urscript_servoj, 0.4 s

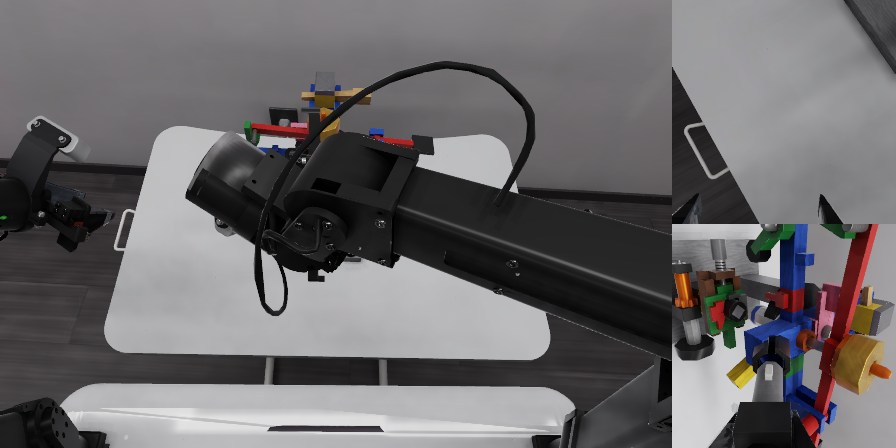R joints 66 102 94 -60 43 -33, 281 8 284, 71 -3 -70, 70 0 71, 22. L joints 21 73 49 -40 31 45, 302 318 188, 49 -36 -79, -53 -85 6, 58. Camera 0 -1 700, 48 -2 -88, 1 -100 3
servoj([1.1463, 1.7830, 1.6355, -1.0388, 0.7462, -0.5802]) # right
rq_move(192) # right
servoj([0.3699, 1.2744, 0.8573, -0.7041, 0.5467, 0.7812]) # left
rq_move(87) # left

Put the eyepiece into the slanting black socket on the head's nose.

servoj([1.1378, 1.7886, 1.6267, -1.0187, 0.7460, -0.5884]) # right
rq_move(255) # right
rq_move(82) # left
